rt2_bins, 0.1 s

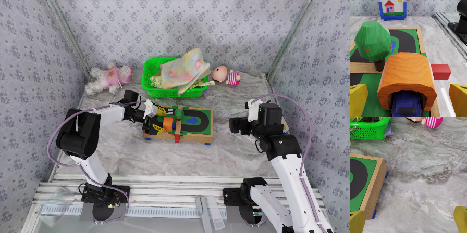R 253 -271 226, 76 9 -64, 13 -99 1, 84. L 295 63 129, -9 -95 -29, -100 8 3, 81. Camera -171 -8 869, 56 2 -83, 3 -100 -1

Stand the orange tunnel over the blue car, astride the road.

0 128 128 128 128 128 128 25 128 134 134 130 129 129 32
